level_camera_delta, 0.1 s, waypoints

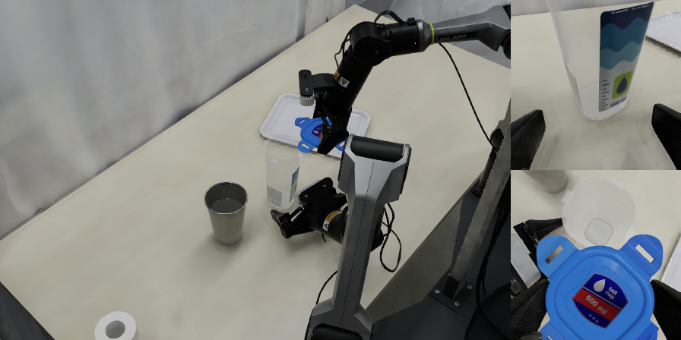R 130 758 837, -30 95 -3, -1 3 100, 88. L 83 927 787, -52 43 74, 82 -1 58, 99. Camera 964, 0 72 69, 100 1 0

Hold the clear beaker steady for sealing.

R495497502501499503459 L498499504501502502501
